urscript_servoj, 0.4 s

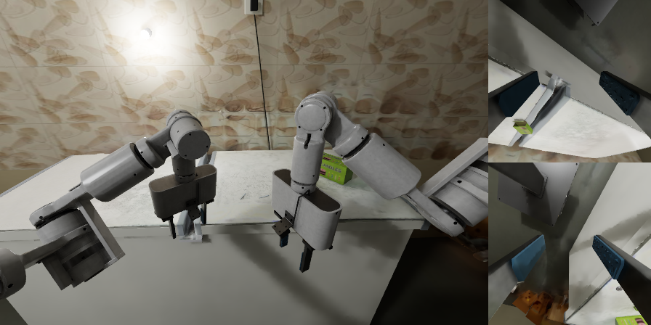R joints -1 96 40 -64 68 125 -54, 392 -111 103, 0 0 -100, 89 46 0, 65. L joints -164 -106 145 -64 -45 118 81, 511 162 76, 13 10 -99, -60 80 0, 83. Torso joints 87. Base. Camera 50 1 504, 90 0 -44, 0 -100 -1
servoj([-0.0203, 1.6782, 0.7053, -1.1127, 1.1926, 2.1822, -0.9512]) # right
rq_move(77) # right
servoj([-2.8562, -1.8436, 2.5306, -1.1245, -0.7879, 2.0549, 1.4112]) # left
rq_move(31) # left
set_torso([0.087])
set_base([0.000, 0.000, 0.0000])

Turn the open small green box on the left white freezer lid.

rq_move(81) # right
rq_move(35) # left
set_base([0.020, -0.003, 0.0034])
